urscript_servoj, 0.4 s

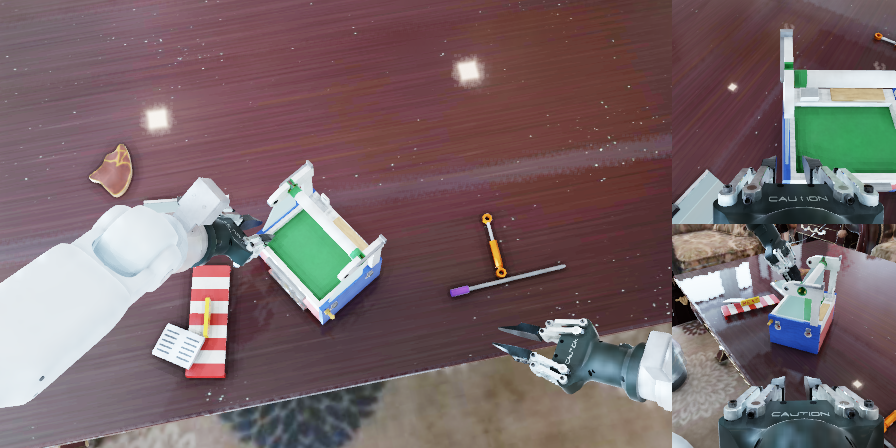R joints 30 -4 -100 116 55 6 -21, 358 -220 158, 48 66 -57, 81 -59 0, 22. L joints -31 -54 93 -79 -82 21 14, 594 69 89, 30 -48 -82, -85 -52 0, 29. Camera 183 38 1148, 35 -7 -93, -19 -98 0
servoj([0.5184, -0.0770, -1.7484, 2.0317, 0.9523, 0.1013, -0.3623]) # right
rq_move(199) # right
servoj([-0.5468, -0.9472, 1.6242, -1.3822, -1.4303, 0.3587, 0.2401]) # left
rq_move(181) # left

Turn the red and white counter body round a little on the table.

rq_move(198) # right
servoj([-0.5326, -0.9632, 1.6216, -1.3638, -1.4330, 0.3515, 0.2379]) # left
rq_move(178) # left
